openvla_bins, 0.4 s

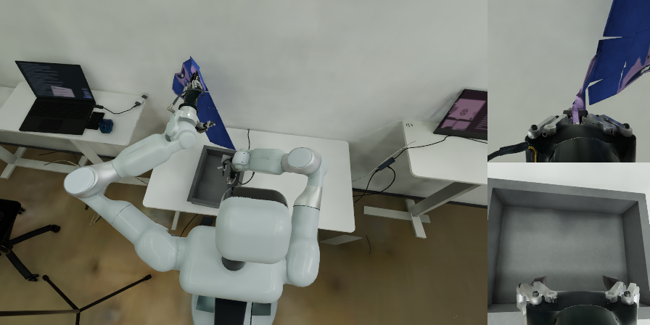R -81 69 1493, -29 28 92, 21 -92 34, 91. L -193 -359 1079, 6 -89 45, -80 22 56, 10. Camera 1466, 2 -47 -88

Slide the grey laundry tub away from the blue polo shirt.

133 137 142 128 128 128 255 128 128 128 128 128 128 0
